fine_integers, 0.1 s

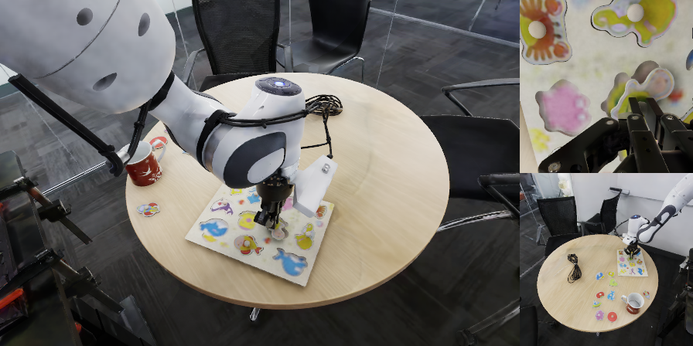R 566 -198 28, -7 3 -100, -93 -36 5, 13. Camera 341 -493 589, 39 56 -73, 75 -65 -9
56642,-19818,2827,25831,-17641,-1206,1254

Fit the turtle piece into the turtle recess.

57697,-19930,1918,25927,-17684,-951,47
